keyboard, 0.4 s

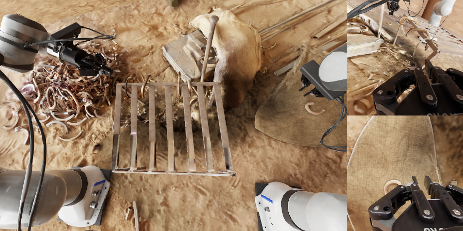R 487 562 285, 8 100 1, -44 2 90, 20. L -275 514 361, 91 21 -37, -28 -36 -89, 15. Camera 702, -4 95 32, 100 4 0

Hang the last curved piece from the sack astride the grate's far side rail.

R> d38 f20 s3 i1 e2 l7 x1
